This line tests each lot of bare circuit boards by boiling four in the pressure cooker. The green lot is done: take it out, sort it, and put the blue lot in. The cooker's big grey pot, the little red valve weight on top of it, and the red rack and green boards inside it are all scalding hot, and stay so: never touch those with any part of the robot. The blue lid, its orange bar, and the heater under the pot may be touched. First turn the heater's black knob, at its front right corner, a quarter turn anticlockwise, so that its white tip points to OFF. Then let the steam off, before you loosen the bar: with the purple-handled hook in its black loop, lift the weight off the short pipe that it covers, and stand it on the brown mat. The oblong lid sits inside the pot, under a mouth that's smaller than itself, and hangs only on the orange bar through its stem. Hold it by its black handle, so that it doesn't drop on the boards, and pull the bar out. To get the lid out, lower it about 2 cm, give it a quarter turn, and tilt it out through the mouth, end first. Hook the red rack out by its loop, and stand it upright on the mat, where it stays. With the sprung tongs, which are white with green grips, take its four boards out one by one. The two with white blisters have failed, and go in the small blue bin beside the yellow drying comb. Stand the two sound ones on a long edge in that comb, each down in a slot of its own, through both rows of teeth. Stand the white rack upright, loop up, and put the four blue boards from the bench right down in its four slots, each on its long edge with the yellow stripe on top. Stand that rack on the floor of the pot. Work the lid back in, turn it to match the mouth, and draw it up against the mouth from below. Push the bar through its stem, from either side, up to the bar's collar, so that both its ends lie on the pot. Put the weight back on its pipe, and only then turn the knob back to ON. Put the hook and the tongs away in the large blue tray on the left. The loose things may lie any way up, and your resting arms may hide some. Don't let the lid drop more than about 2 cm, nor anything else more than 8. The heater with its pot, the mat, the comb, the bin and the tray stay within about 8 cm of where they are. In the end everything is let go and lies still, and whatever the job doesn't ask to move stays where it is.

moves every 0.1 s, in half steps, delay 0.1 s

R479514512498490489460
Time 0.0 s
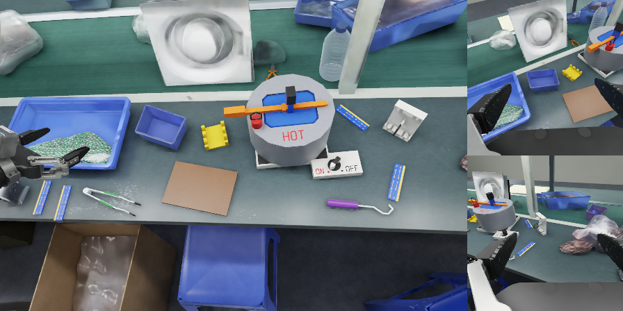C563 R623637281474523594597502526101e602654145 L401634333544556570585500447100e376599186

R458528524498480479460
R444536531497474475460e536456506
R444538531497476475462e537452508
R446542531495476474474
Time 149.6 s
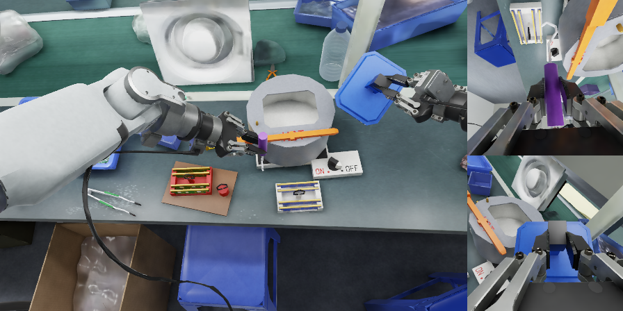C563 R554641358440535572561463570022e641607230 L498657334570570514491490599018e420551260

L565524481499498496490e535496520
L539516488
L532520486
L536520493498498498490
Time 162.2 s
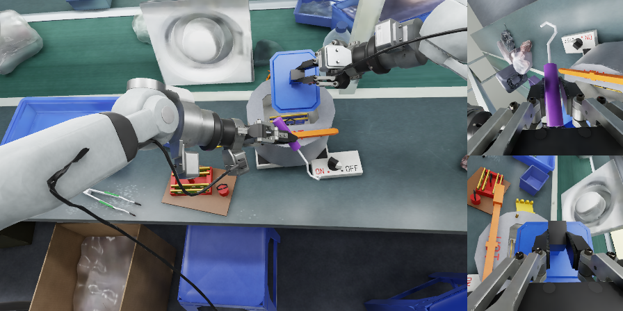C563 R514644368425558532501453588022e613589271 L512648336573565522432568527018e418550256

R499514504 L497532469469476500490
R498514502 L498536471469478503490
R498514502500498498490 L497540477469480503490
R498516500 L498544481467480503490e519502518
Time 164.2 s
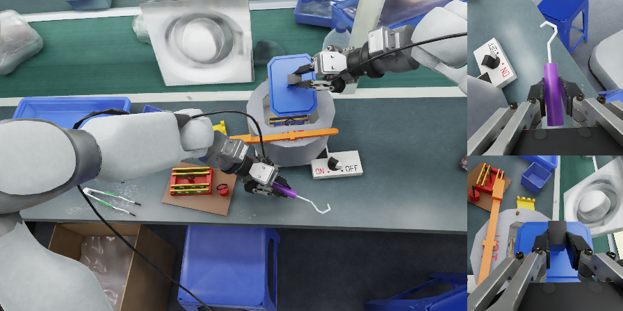C563 R513648369425558531500453588022e612590273 L508699324560577477451512414018e425573287

L502568500477488503490e499564541
L500572502487492501490e499562535
L504548501494496499490
L502528502
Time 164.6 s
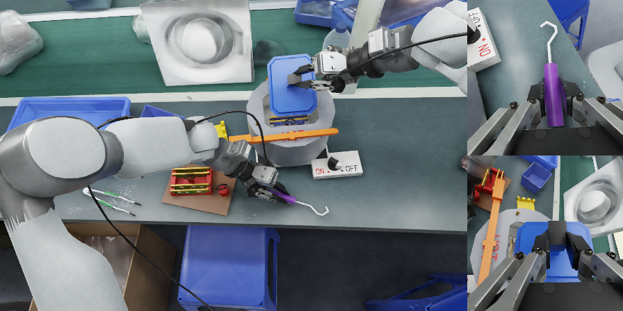C563 R513648369425558531500453588022e612590273 L508712324561574471458498409018e426583295

L503510503500500500517
L502504500500500500517
L502500500500500500515
L502498500500500500505
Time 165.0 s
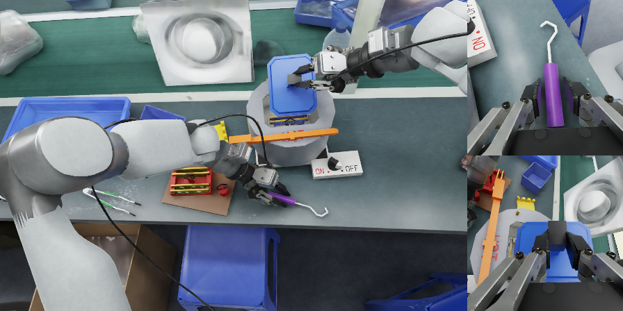C563 R513648369425558531500453588022e612590273 L508715324561574471458498409029e427586296

hold
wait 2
L498470502502498500500
L495440503504498499500
L495428503506500499500
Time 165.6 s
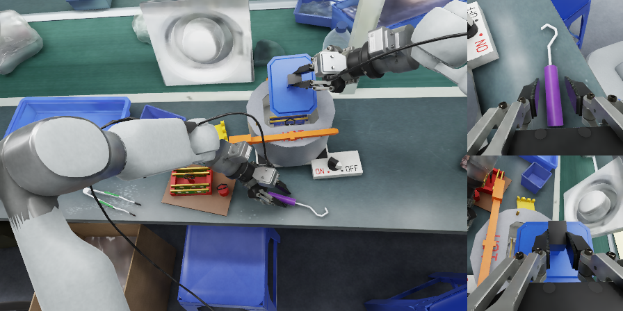C563 R513648369425558531500453588022e612590273 L508713324561574471459498409033e427585295

L484448507519496498500
L475462513533492497500
L464472507535490497500
L467474503536490495500
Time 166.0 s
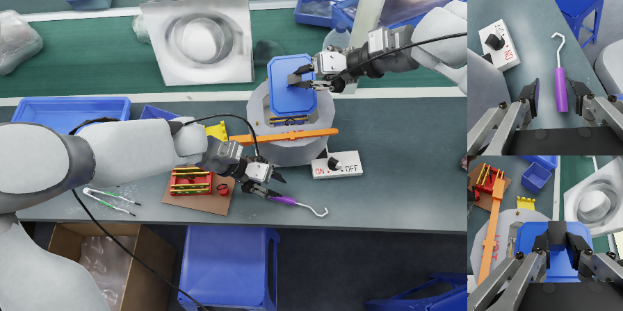C563 R513648369425558531500453588022e612590273 L504701328563577488463516409033e420574286

L467478503536490495500e450476448
L469478503536490495500
L470478506536490495518
L469478503535492497518
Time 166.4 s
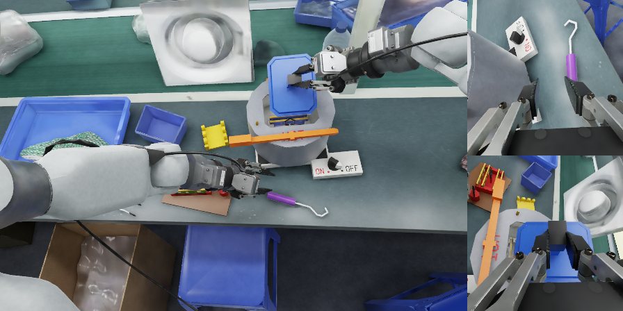C563 R513648369425558531500453588022e612590273 L498696332565575514470542415035e411568276

L469482502531492497514
L475484503526492495500
L479490502521494496500
L488494499511496498500
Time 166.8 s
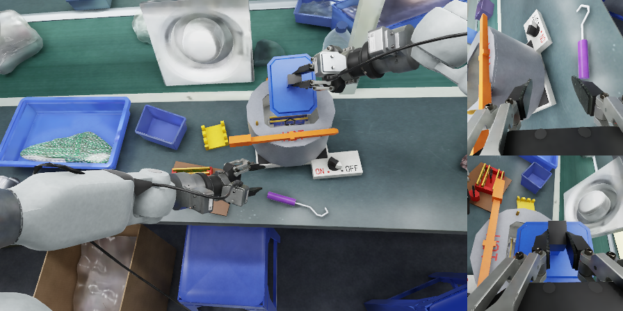C563 R513648369425558531500453588022e612590273 L492691335565568534475561425051e404568269

L490496498508496500500
L491492504513496499500
L490494500511498498500
L490496500509498498500
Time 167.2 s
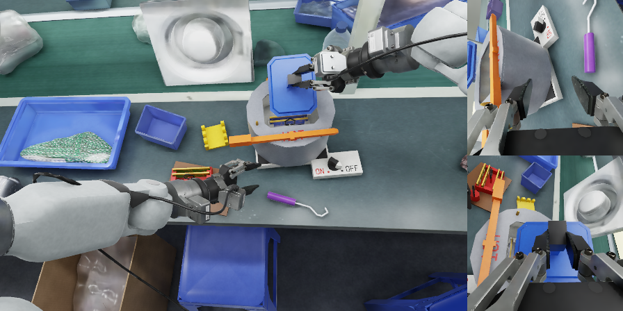C563 R513648369425558531500453588022e612590273 L490690335565564541477568430051e401569267

L489494502511496498500
L490496500510496500500
L492498498508498500500
L497498497
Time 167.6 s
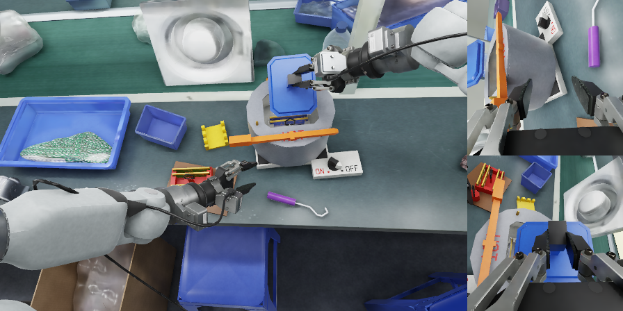C563 R513648369425558531500453588022e612590273 L488688336564561547479573435051e399570266

hold
hold
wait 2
L487490505515496497500
L475480513531492497500
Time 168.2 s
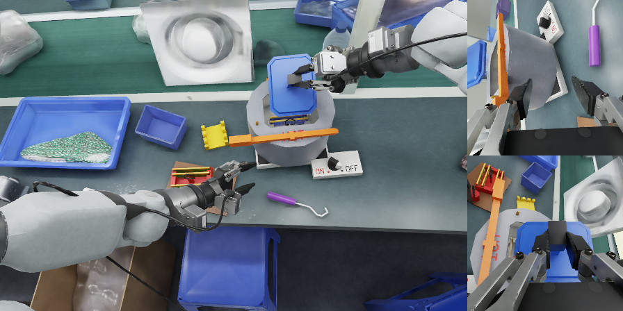C563 R513648369425558531500453588022e612590273 L487687337564558550480575438051e398571266

L467484509533488497500
L468486507534490495500
L468486507536490495500
L465488511535490497500
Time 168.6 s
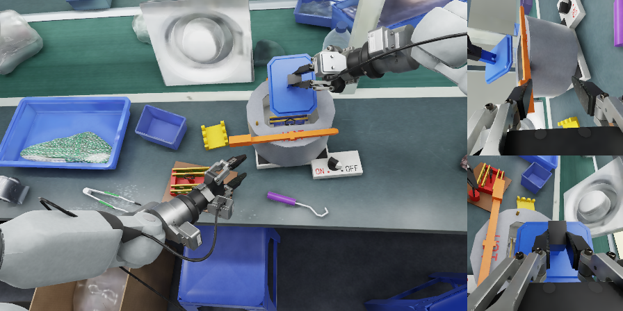C563 R513648369425558531500453588022e612590273 L481681340562540568485590459051e392578265

L481496502517494497500
L480498506515494497500
L479488510523494497500
L478494510523494499500
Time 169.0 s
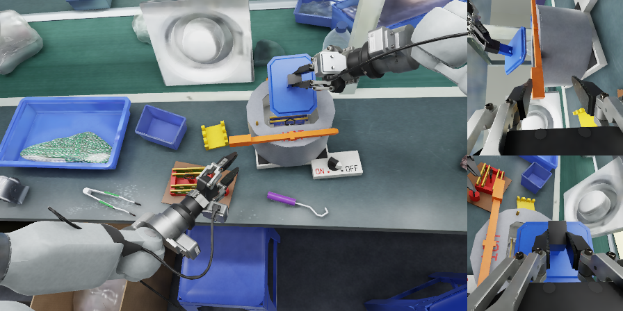C563 R513648369425558531500453588022e612590273 L476678341559526576489596476051e388586266

L489498506513496499500
L491496506509496498500
L491492506511498498500
L489494506512498501500
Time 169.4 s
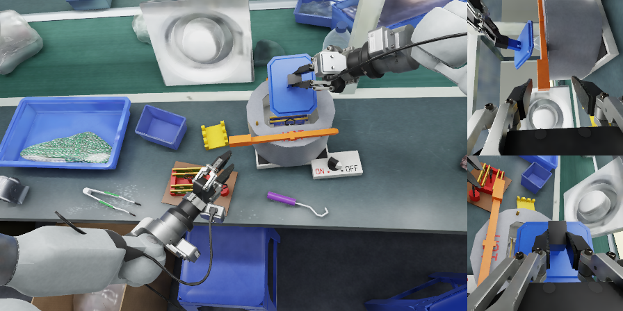C563 R513648369425558531500453588022e612590273 L474676342557517580491598485051e385592267

L489496506510496500500
L491496506511496498500
L492496507511498498500
L491498506508498500500
